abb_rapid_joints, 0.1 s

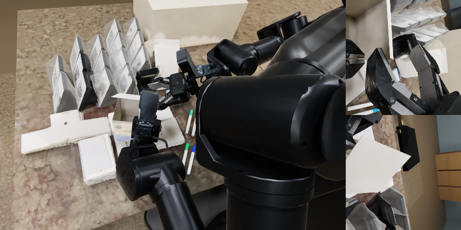R joints -31 -32 79 -123 -50 29 -35, 308 124 258, 53 70 -47, 80 -60 0, 69. L joints 43 23 0 -135 -4 28 -36, 275 150 203, 56 -60 -57, -73 -68 0, 3. Camera -13 407 820, 34 -44 -83, -64 -76 14
T_ROB_R: MoveAbsJ [-30.6,-32.3,79.2,-122.8,-49.9,29.1,-34.7], vmax, fine, tool0;
T_ROB_R: g_MoveTo 69.0;
T_ROB_L: MoveAbsJ [43.1,22.9,-0.3,-135.3,-3.9,28.5,-35.8], vmax, fine, tool0;
T_ROB_L: g_MoveTo 2.6;

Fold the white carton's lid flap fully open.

T_ROB_R: MoveAbsJ [-32.1,-34.0,75.5,-122.9,-51.7,30.4,-31.4], vmax, fine, tool0;
T_ROB_R: g_MoveTo 70.4;
T_ROB_L: g_MoveTo 0.0;
